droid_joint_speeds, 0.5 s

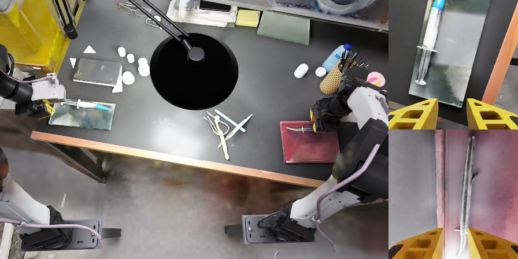R joints -26 108 74 -52 0 61, 322 -465 55, 7 -3 -100, -100 -6 -6, 19. L joints 17 111 87 -69 21 100, 355 358 103, 6 -35 -93, -99 -14 -2, 24. Camera 1 -1 873, 34 -7 -94, -3 -100 7

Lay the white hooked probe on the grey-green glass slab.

[0.43, -0.40, -0.49, 0.36, 0.19, 0.12, 0.80, 0.10, -0.29, -0.24, 0.04, -0.06, -0.37, 0.76]
